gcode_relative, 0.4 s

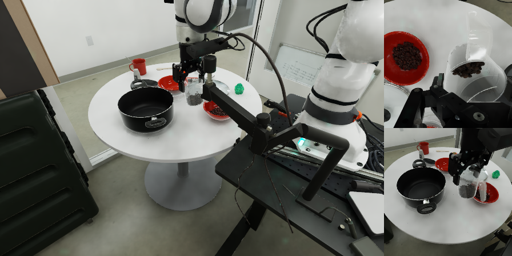R 418 127 217, -5 0 -100, 20 98 -1, 81. Camera -37 629 597, 51 -56 -65, -74 -67 0

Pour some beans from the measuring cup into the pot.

G91 G1 X46.6 Y34.1 Z6.5 A3.2 B9.1 C-17.0 S41.0
